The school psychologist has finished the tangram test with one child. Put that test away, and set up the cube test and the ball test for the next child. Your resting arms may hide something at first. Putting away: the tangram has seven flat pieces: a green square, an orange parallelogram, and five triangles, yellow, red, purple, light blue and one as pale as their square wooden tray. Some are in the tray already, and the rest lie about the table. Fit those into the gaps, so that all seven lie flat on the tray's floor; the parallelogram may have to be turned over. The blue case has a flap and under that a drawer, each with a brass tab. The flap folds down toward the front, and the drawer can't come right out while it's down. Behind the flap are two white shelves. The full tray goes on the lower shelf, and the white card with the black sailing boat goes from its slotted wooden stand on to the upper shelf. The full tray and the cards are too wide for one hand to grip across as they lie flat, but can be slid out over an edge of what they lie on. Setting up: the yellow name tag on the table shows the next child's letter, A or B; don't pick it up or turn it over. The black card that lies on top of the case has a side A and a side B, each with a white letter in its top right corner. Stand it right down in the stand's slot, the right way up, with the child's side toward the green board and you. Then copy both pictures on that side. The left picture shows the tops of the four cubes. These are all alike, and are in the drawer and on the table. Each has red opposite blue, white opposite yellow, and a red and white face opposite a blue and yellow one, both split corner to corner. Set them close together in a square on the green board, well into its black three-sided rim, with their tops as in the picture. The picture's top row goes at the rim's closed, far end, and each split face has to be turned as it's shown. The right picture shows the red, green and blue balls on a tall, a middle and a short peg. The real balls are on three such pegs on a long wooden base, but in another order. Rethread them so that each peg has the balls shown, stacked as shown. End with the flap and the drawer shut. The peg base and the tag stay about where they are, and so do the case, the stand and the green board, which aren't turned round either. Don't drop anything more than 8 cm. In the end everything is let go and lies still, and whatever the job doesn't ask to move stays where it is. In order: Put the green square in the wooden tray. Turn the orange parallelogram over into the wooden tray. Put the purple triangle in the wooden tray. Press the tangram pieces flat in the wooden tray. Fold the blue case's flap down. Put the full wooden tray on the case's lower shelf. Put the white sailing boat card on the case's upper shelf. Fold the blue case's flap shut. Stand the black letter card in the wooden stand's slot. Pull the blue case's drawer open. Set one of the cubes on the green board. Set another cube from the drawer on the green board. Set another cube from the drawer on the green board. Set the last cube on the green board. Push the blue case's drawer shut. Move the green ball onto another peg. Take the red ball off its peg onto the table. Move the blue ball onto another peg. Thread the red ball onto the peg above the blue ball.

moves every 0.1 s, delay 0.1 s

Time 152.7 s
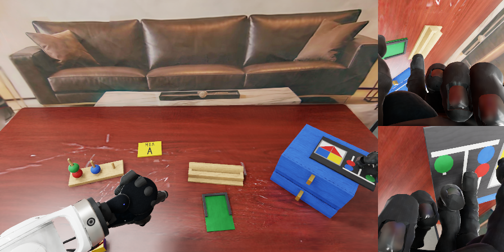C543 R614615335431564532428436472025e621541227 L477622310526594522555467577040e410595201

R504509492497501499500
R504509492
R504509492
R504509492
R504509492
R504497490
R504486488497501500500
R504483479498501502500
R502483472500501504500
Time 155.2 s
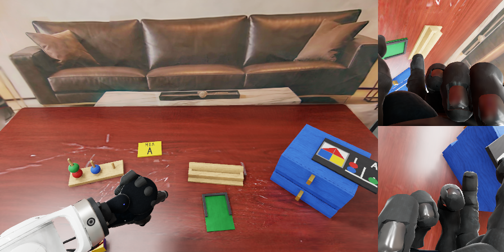C543 R627619314411504545497400502025e620543227 L477622310526594522555467577040e410595201

R503504513500501501500
R502503510
R502502508
R501502507500501501500
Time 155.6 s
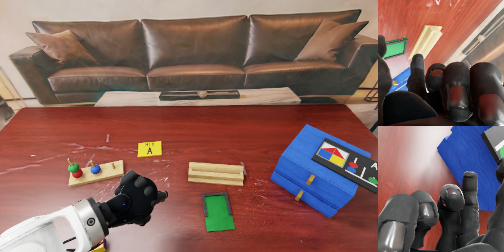C543 R627621319411503545498400502025e617547234 L477622310526594522555467577040e410595201

R501501508
R501502508
R502501507
R501500504
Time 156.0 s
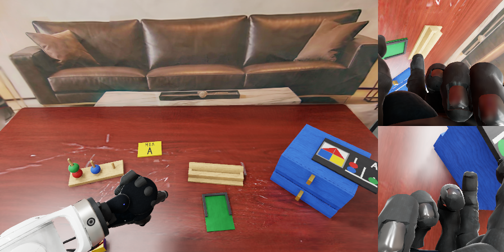C543 R628623321411502546499400503025e615550238 L477622310526594522555467577040e410595201

R501499502e497505503
R501498502e498505502
R500498502
hold
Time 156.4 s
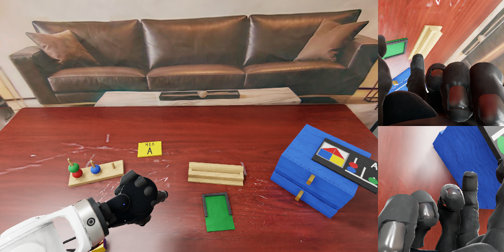C543 R628623322411502546499400502025e614551239 L477622310526594522555467577040e410595201

hold
hold
hold
R495496506501501501500
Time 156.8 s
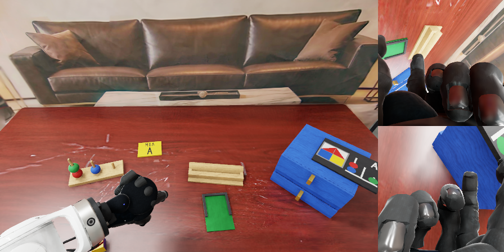C543 R628623322411502546499400502025e614551239 L477622310526594522555467577040e410595201

R492495510502502501500
R490495510
R493497505
R494498505
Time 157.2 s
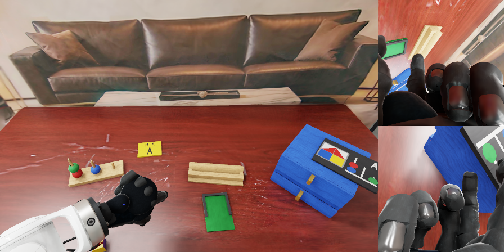C543 R625621325412500548500400501025e614551238 L477622310526594522555467577040e410595201

R495498506
R494499506
R493500506
R493499506
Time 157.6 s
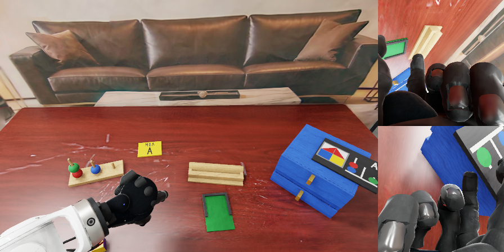C543 R624621327412501548500400501025e614550238 L477622310526594522555467577040e410595201

R493499506
R496499504
R498499502
hold
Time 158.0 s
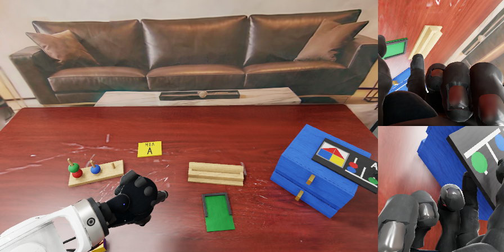C543 R622621328412500548500400501025e614551239 L477622310526594522555467577040e410595201

hold
hold
R499500501500500501474
R499500501500500501474
hold
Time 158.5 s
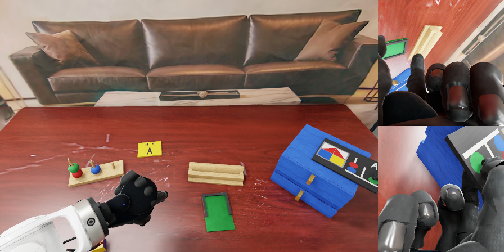C543 R622621329412500548501400501004e614551239 L477622310526594522555467577040e410595201

hold
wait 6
R500488500 L500500500500500500487
R500477500 L500500500500500500487
R497467501503498498500
